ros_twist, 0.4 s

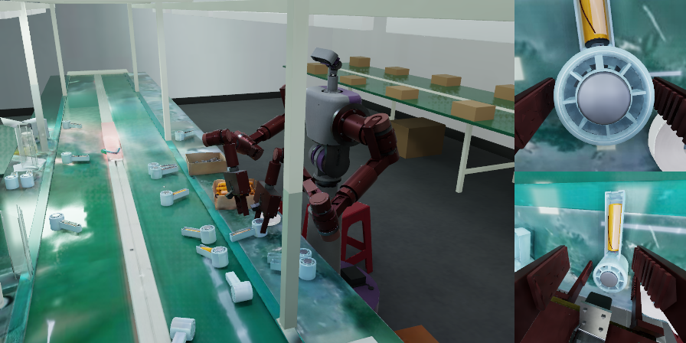R 450 165 114, -11 29 -95, 3 -95 -30, 55. L 381 166 42, 23 -1 -97, -4 -100 0, 78. Camera 943 1677 857, -32 -88 -34, -94 34 0

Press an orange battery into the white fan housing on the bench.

right_twist: {linear: {x: 0.000, y: 0.000, z: 0.000}, angular: {x: 0.00, y: 0.00, z: 0.00}}
right_gripper: {position: 0.055}
left_twist: {linear: {x: -0.021, y: 0.003, z: 0.092}, angular: {x: 0.00, y: 0.00, z: 0.00}}
left_gripper: {position: 0.078}
